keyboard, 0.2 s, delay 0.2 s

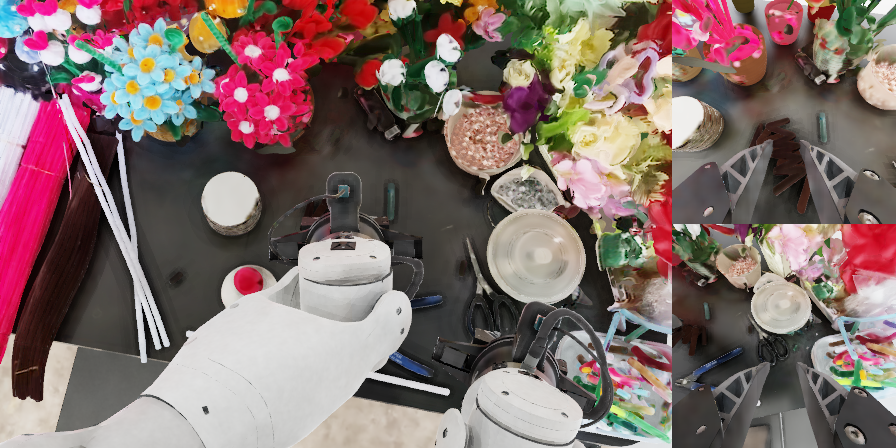R 170 976 131, 17 88 44, 94 0 -35, 35. L 9 1025 270, 3 86 51, 100 -3 0, 30. Camera 1059, 0 97 26, 100 0 0

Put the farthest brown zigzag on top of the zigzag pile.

L> r1 z15
